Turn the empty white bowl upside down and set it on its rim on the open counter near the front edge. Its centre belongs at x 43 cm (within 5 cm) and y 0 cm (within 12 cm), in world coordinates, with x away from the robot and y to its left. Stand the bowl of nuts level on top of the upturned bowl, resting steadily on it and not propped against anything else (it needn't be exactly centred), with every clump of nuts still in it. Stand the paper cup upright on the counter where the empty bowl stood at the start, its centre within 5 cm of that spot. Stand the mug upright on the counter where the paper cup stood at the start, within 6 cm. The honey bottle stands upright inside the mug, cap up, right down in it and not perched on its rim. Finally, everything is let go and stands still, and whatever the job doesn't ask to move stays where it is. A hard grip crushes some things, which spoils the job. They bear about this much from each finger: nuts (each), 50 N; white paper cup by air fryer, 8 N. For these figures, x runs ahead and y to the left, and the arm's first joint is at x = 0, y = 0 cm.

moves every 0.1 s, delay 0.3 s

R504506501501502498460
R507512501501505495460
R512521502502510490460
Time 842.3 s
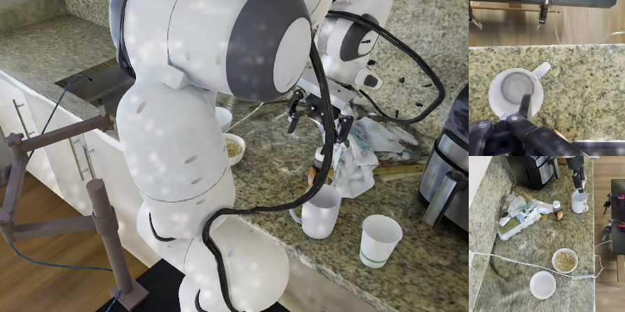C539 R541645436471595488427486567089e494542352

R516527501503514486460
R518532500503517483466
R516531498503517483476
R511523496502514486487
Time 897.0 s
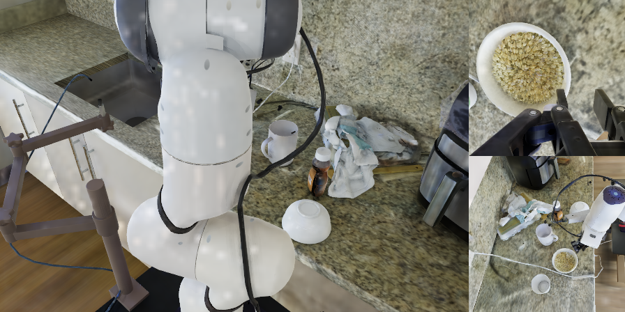C539 R490680479505596527482528406031e493546373

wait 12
R501508502
R502516506
R504529511
R505541517
R504545519
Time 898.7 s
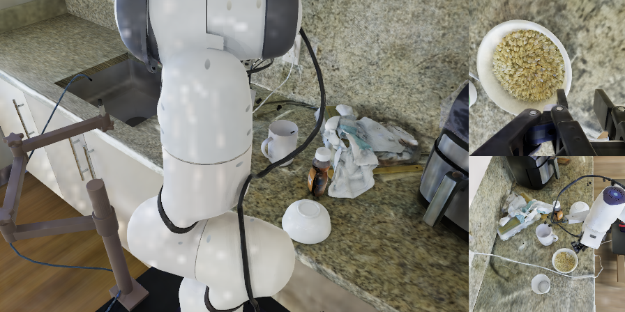C539 R489680479505596527482528406031e494546374

R502545520
R498537518
R497529516
R496519513
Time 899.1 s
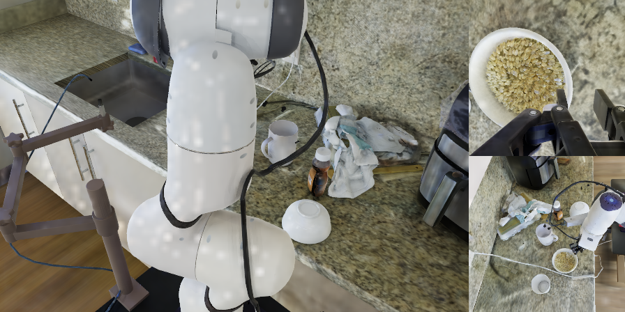C539 R492688481506596527482528406031e496549381

R497512510
R497508508
R498506507
R498506506501500500470
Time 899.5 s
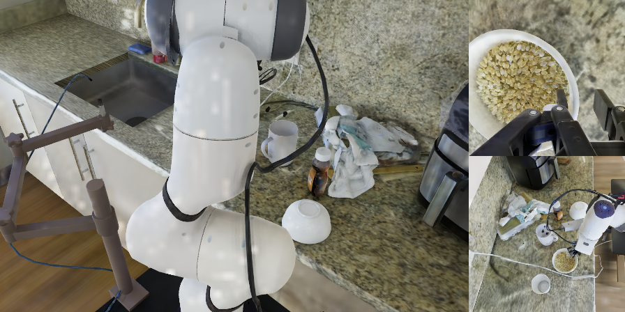C539 R492695483505596526481527405031e498552388

R499506506501500500470
R498506505501500500473
R499505503501499500484
R499504502500500500493
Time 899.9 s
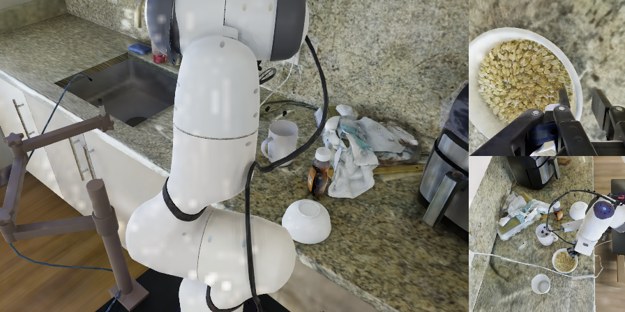C539 R491695484505596527481527406023e498553389

R500504500500500500493
R500503499499500500493
R500503499
R500503499
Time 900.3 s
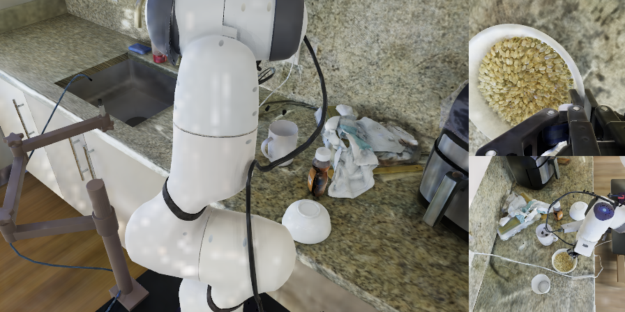C539 R491696485505596528482528406008e498554390

R500503499
R500503499
R502494496
R504485494
R505467486499505500494
R506449478499509500493
R507434467500516499494
R508424458501520497494
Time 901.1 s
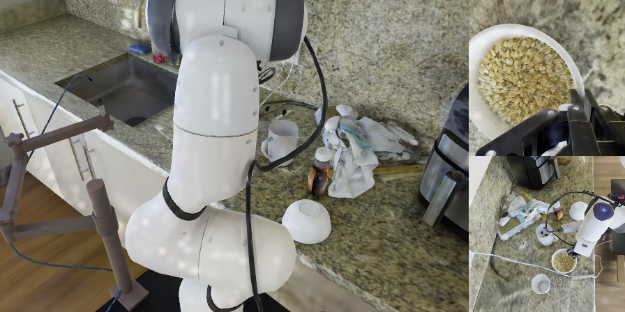C539 R491696486505596528480528406008e498553389

R509437462501516496494
R512443457501519496494
R515449454501522497494
R520453452501525498494
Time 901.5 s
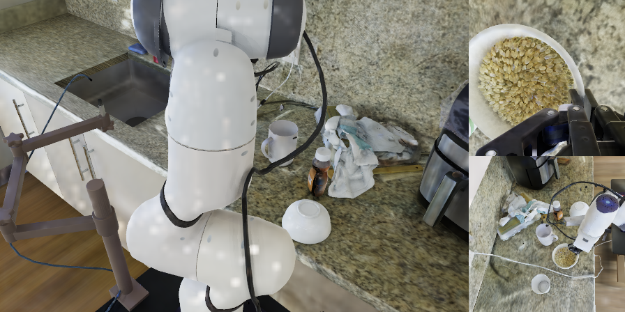C539 R491685481507597525466526409008e495548379

R525454451501527498494
R530458452502527498494
R535463452502526498494
R540468453502526497494
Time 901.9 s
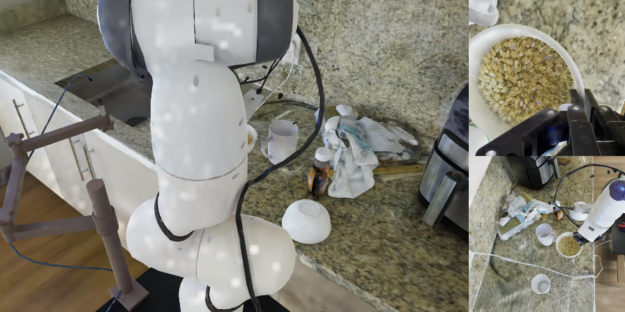C539 R494674472513597522449525418008e490544364

R542472453502526497494
R543475454502526498493
R543477455501526498494
R543482455501526498494
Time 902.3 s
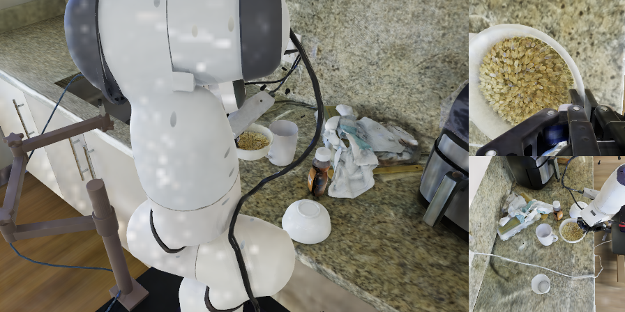C539 R503667462518597518430526434008e487543351

R542485456501527498494
R541492457502528498494
R540497457502528498494
R539503458501528498494
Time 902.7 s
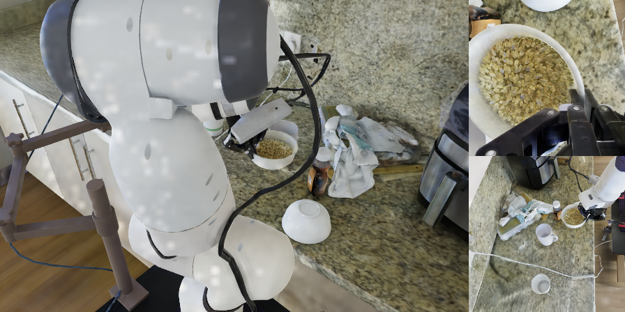C539 R515665451523597512415526453008e484543343

R536506461500526498494
R528503469500519497494
R523505475500515496494
R519506480501512496494
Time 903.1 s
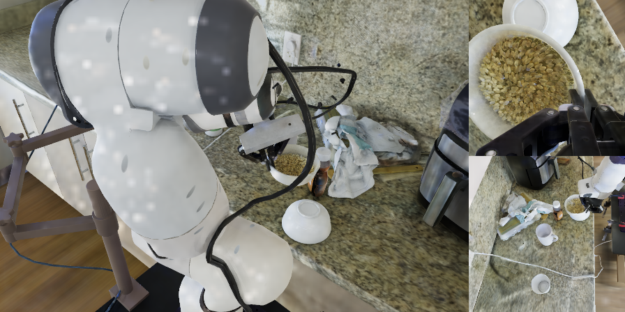C539 R524667443524597507407525475007e481544340

R517507483501510496494
R515508486501508496494
R513505489501506497494
R510504492501505497494
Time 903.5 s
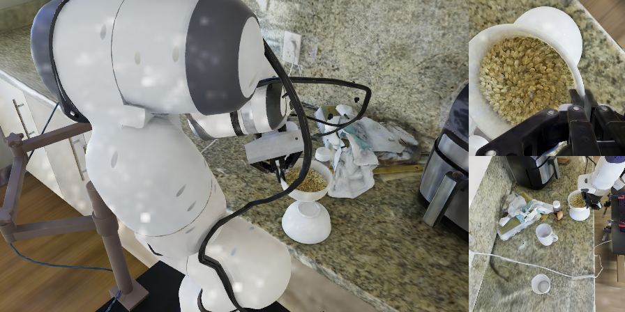C539 R531671435525597501403525493007e481544341

R509503494501503497494
R508504495501502496494
R507504495501502496494
R507504495501501497494
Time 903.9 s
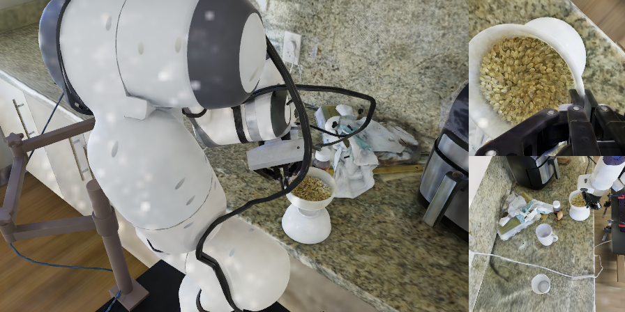C539 R533674433525597500403525499007e481543344

R507502495501501497494
R507499495501501497494
R507496495501501496494
R506494496501500496494
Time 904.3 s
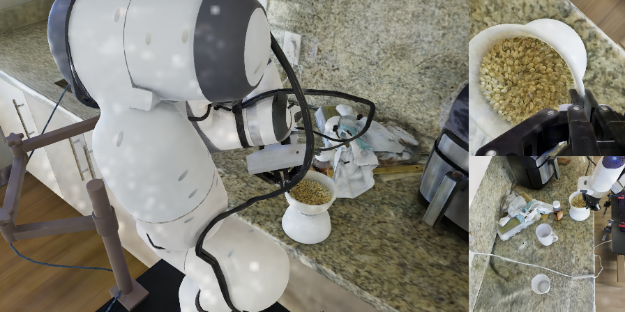C539 R533677433525597499403525501007e483543346

R506493496501500496494
R506493496501500497494
R506493495501500497494
R505494495
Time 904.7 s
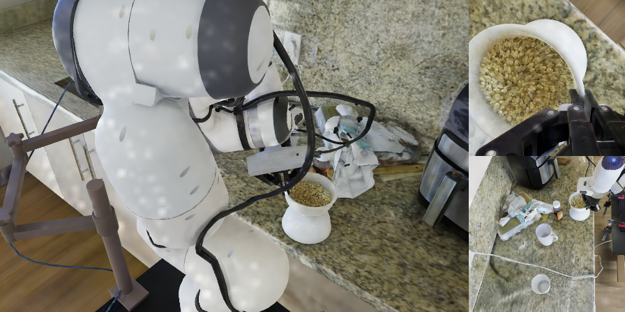C539 R533678433525597499403525501007e483543347

R503495496
R501496497
R500498499
hold
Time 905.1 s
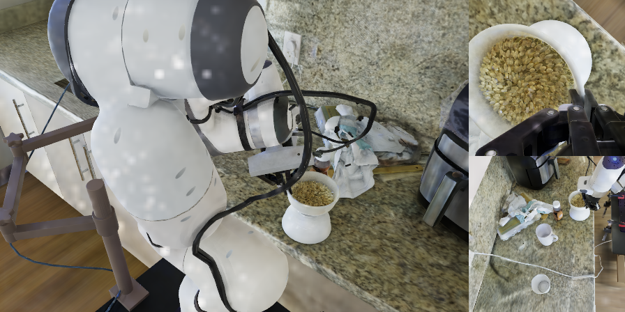C539 R535677432527596500404527502007e482543347

hold
hold
hold
hold
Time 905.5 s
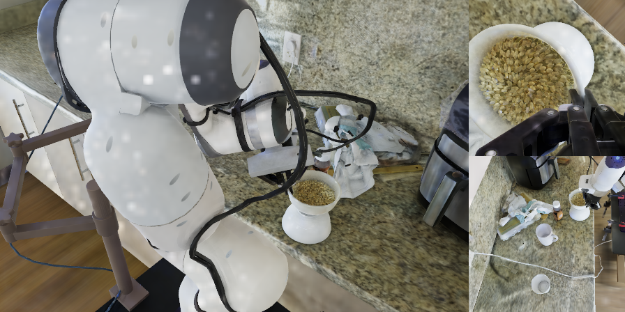C539 R535676432528596500404528502007e480543345

hold
hold
hold
hold
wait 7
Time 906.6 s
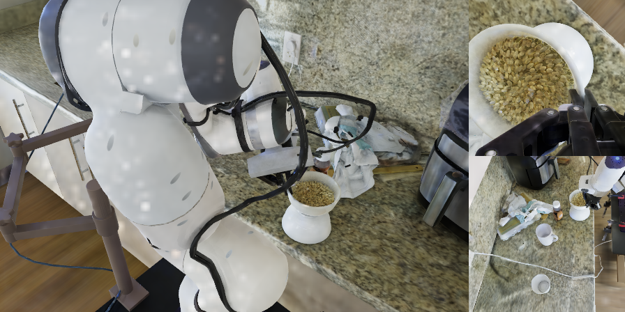C539 R535677431528596500404528501007e480543345

hold
hold
hold
hold
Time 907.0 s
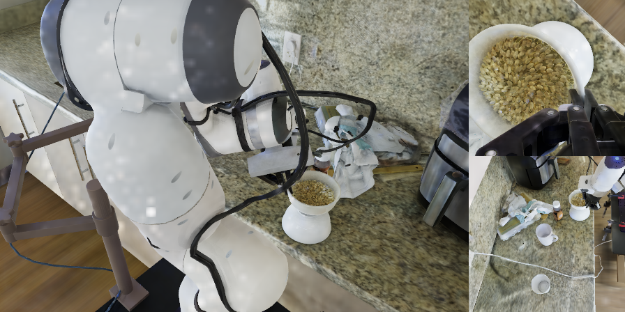C539 R535677432528596500404528501007e481543346

R500504500502501500494
R500508500504501500494
R500510500504501500494
R500512497503501500494
R500509496
R500506496
R500504496
R500502497
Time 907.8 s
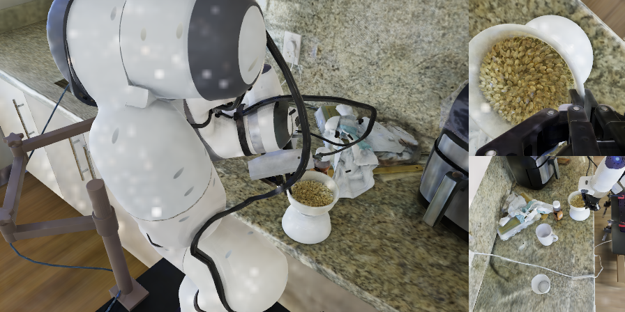C539 R535679433527596503404527501007e482543347

R501502496501502499524
R500502496501502499524
R500502496500501500522
R499502495500501500512
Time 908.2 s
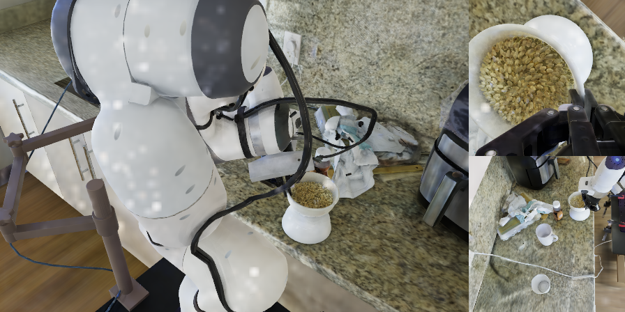C539 R535679433527596504404527501008e482543348

R498502496
R498501497
hold
hold
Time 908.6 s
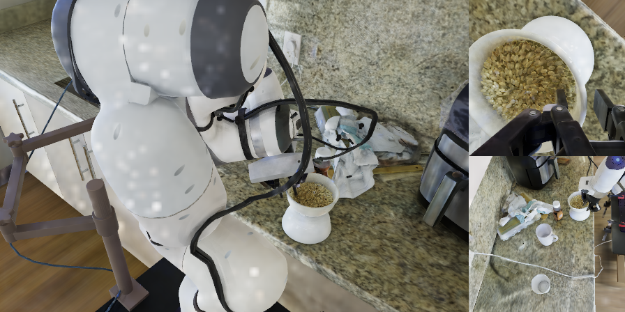C539 R535680433527596504404527503031e482543348

hold
hold
hold
hold
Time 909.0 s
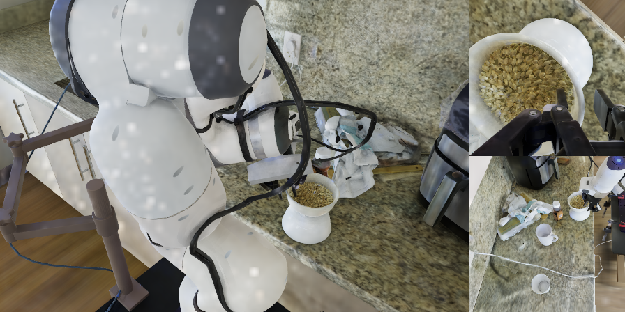C539 R535680432528596504404527503031e482543348

R497489500
R494479500
R489462507498501502500
R484450514495502503500
R484448525494503505500
R486453534493504507500
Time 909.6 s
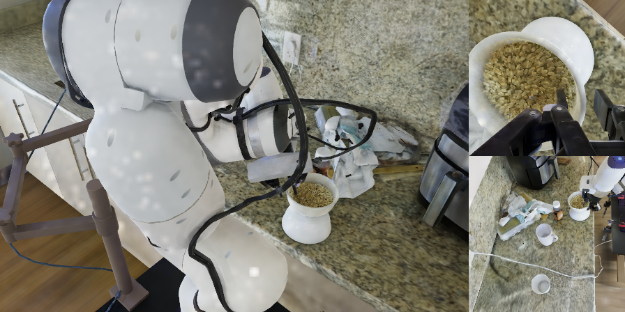C539 R535679432528596505404528504031e481543346

R488464539493504509500
R489473542493505510500
R489481547494505511500
R489487550495506511500
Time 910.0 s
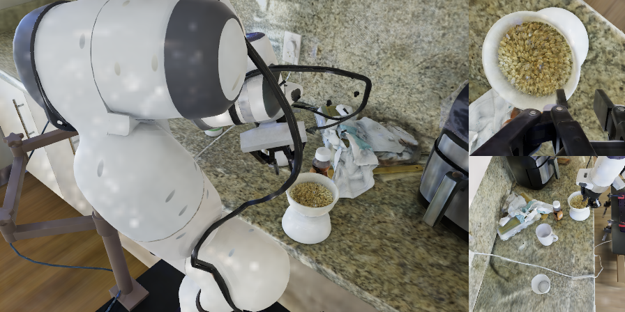C539 R532663438528596500404527508031e477544340

R490492553498506510500
R491494555499506509500
R492497555500506509500
R493498555501507509500
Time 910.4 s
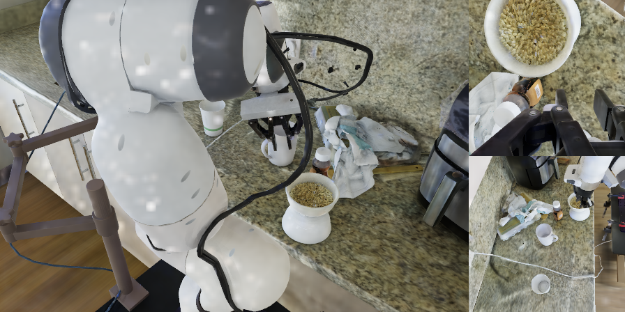C539 R531654450522597498403522513031e482543347

R493500555501507508500
R494503555500507508500
R494505556498507509500
R495507555497506509500
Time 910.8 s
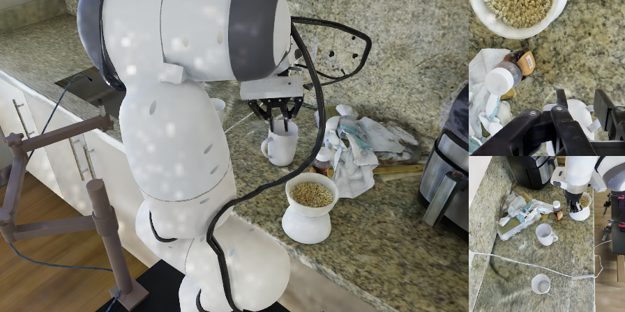C539 R530651465518598501403517519031e489543356

R497513555497506509500
R497518555497507509500
R497522554496507509500
R497527549496506508500
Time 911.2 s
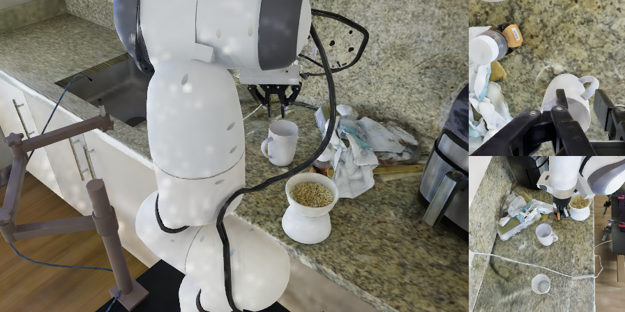C539 R529651479513599503404511525031e495545367

R498528542496505507500
R498528534496504505500
R499525528496503504500
R500522523496503503500
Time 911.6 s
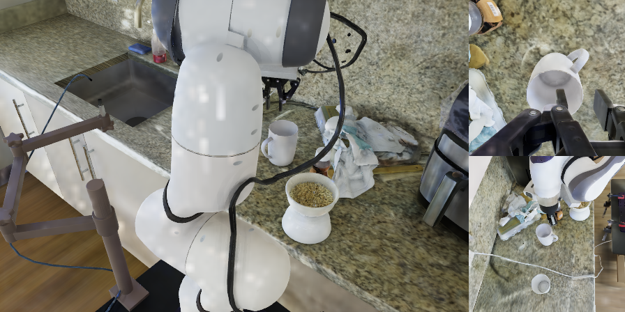C539 R529654491507600504405505531031e502548377

R500518519496502502500
R501517514496501501500
R501517510496501501500
R501517507496501500500
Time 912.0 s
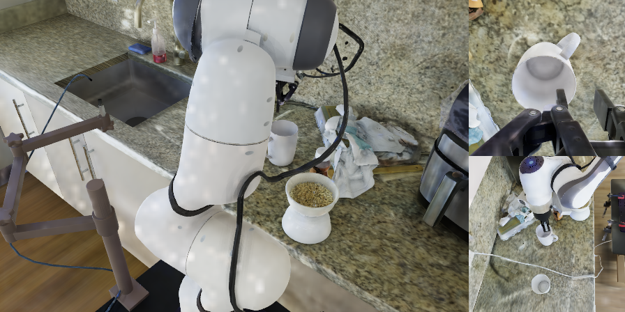C539 R528659499502600503406501534031e507553386

R502518506496500500500
R502518506496500500500
R502516505497500500500
R502513505
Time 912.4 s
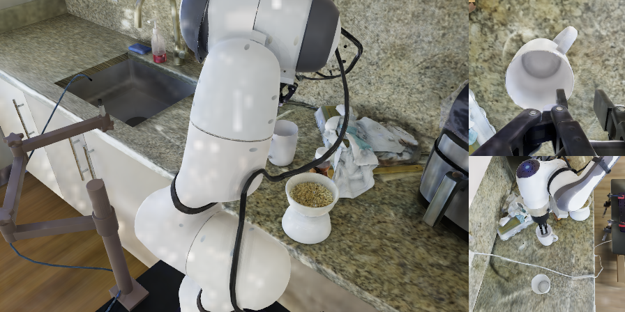C539 R528662502500600503407499536031e509555389

R502511505
R502510505
R502509505
R502510505
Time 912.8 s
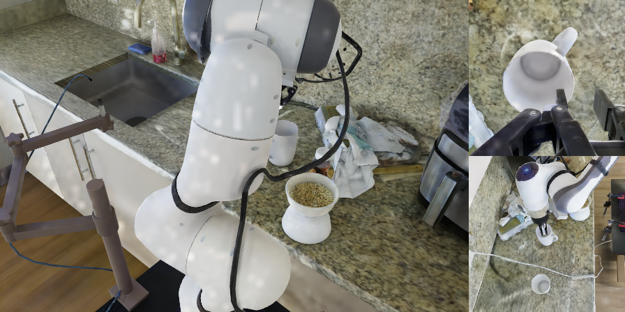C539 R528664502500600502407499536031e510556390

R502509504
R502507502
R501503501
hold
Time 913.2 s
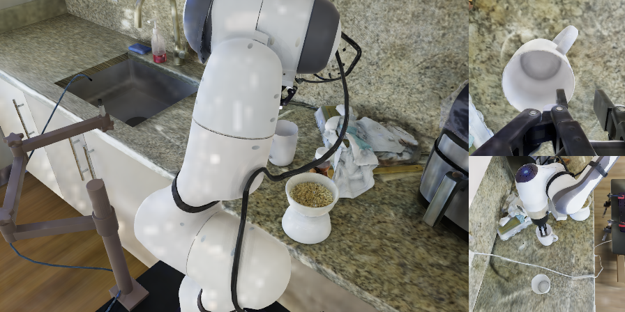C539 R528665503500600502407499536031e510556391

R500497498
R500497497
R500498497
R500499497
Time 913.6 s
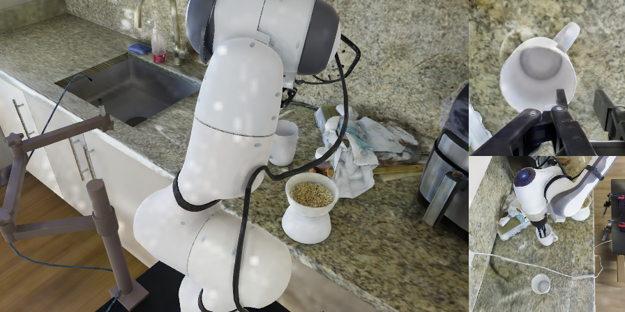C539 R529667504500600501407500536031e511558393

R500499498
R500499498
R500499498
R500499498
R500499498
R500499498
R500499498
R500499498
R500499498
R500500498
R500500498
R500501498
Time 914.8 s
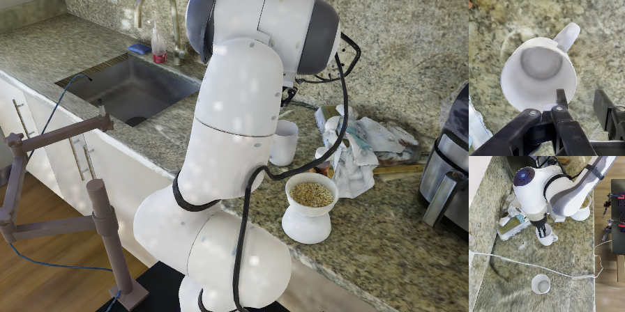C539 R529667504500600500407500536031e511558393

hold
hold
hold
hold
hold
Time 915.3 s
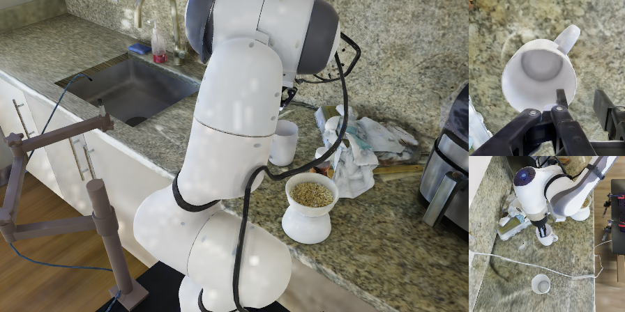C539 R528667503500600500407500536031e510558393

R500508501
R500517502
R499529503
R500540507
R500542509
R500540510
R499531510
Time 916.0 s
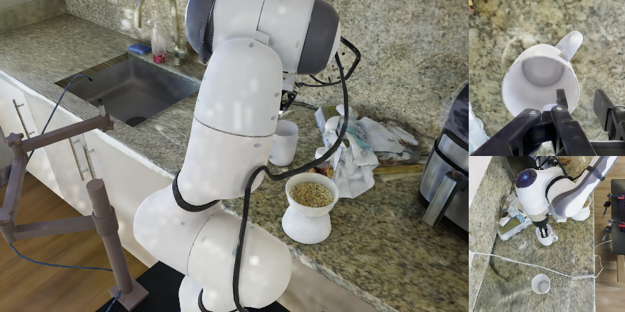C539 R528670502500600499407501536031e511558393

R499523510
R498515510
R498510510
R498507510
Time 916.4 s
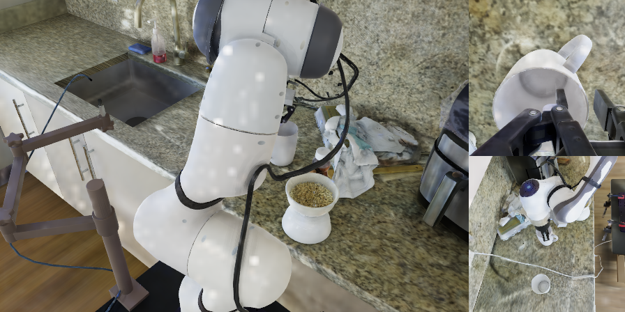C539 R529680501500600499407500536031e513561396

R499506510
R499506510501500499469
R499506508501500499469
R499505507501500500473
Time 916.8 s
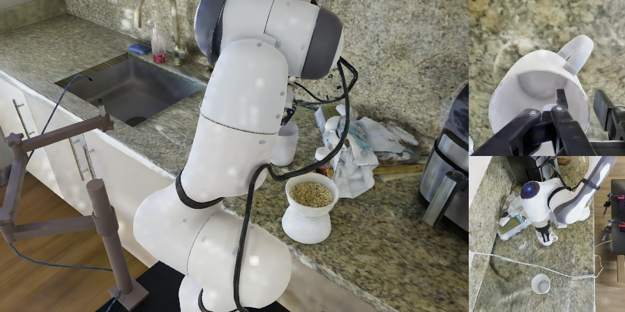C539 R529682502500600499407500536031e513561397

R500502506501500500484
R502500504500500500494
R501500502
hold
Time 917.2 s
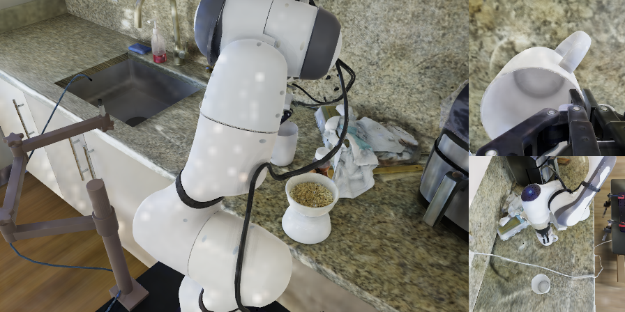C539 R528683503501600500407501536007e513562398

hold
hold
hold
hold
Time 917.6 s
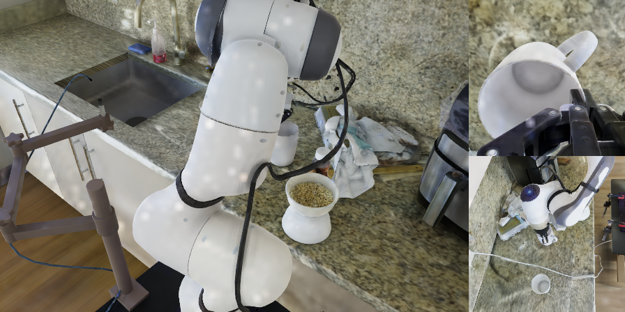C539 R528683504501600501407500536005e513563399

R500500498
R500490498
R500481498
R501461492
R502442488
R503426478
R503417469
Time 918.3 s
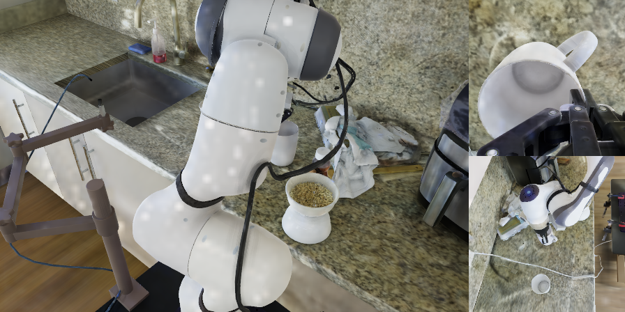C539 R529683504501600500407501536005e513562398

R501434471
R502439464501498502496
R502444459501497502496
R504445453501497502496
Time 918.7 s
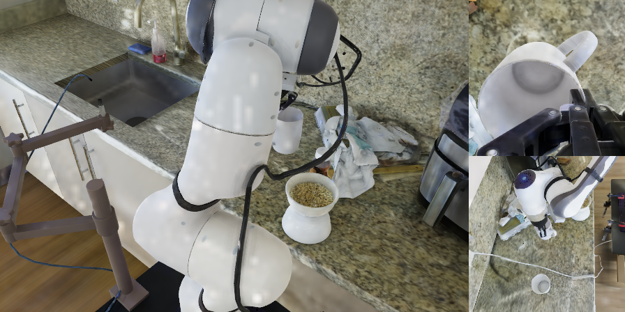C539 R531667502502600499407502537005e510557393

R507443450501497502496
R508446448
R509451448
R512460448
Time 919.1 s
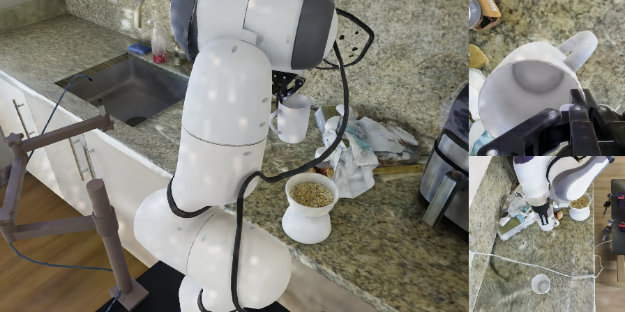C539 R533652494502600499407502536005e506551383

R514466448
R517474448
R519478448
R521484449
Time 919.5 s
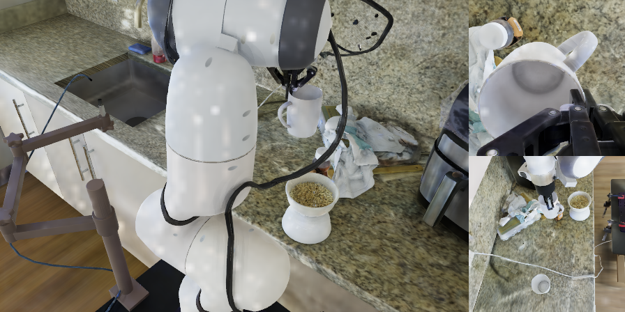C539 R538640483501600499406502535005e501546373

R522488449
R522490450
R522492451502500501496
R521493451
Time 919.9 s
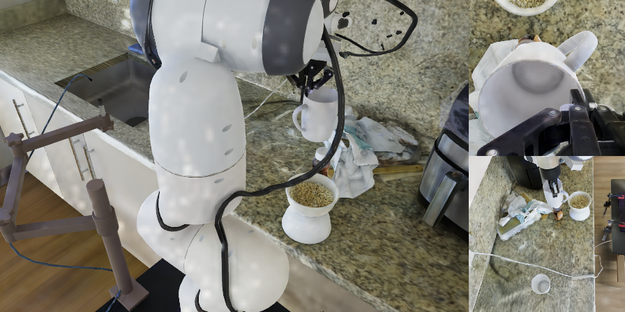C539 R545636473501600498406502535005e498544365

R521494453
R520497453503499501496
R520500453503499501496
R519501455504499500496
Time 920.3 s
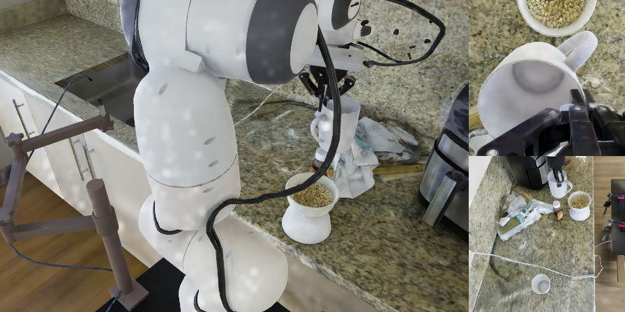C539 R555635460501600497407502536005e496543360

R518506456504499500496
R517509457504499499496
R516512458505499499496
R514517459505499499496
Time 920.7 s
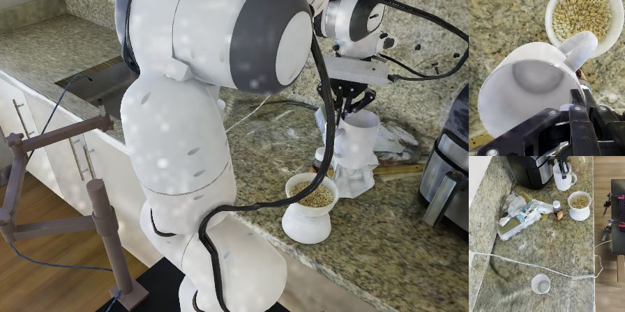C539 R563637448500600496407501536005e494543355

R512520460504499498496
R510522461504499498496
R508525462504499497496
R508527462504499497496
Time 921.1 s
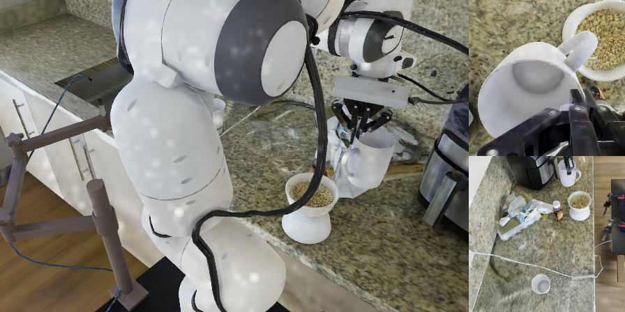C539 R570643434498600497407500537005e493542351

R507528463504498497496
R506530464503498497496
R505532466503498496496
R505533468503498496496
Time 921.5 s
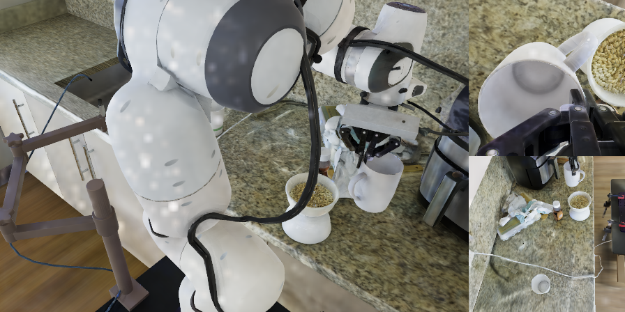C539 R573652425497600497407498537005e493542350

R504536472503498496496
R504536476502498497496
R504534480502499497496
R505528484502499497496
